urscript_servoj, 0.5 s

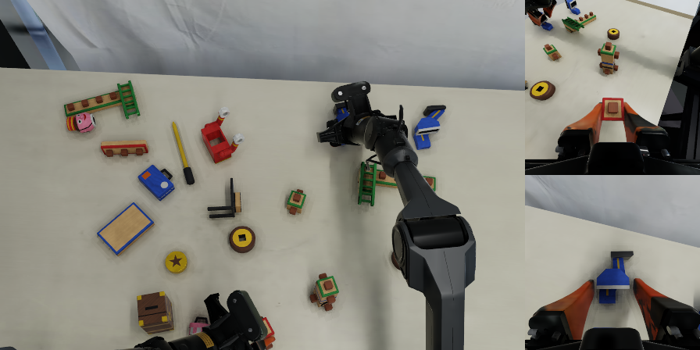R joints 0 144 -109 15 26 -22, 600 -197 37, 58 17 -80, 30 -95 1, 67. L joints -72 91 -30 -26 -13 17, 151 -32 78, 36 -61 -71, -85 -52 1, 31. Camera -17 -42 989, 46 2 -89, 4 -100 0
servoj([0.0065, 2.5155, -1.9088, 0.2602, 0.4588, -0.3758]) # right
rq_move(84) # right
servoj([-1.2646, 1.5966, -0.5310, -0.4588, -0.2352, 0.2888]) # left
rq_move(176) # left

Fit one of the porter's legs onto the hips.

rq_move(240) # right
rq_move(255) # left
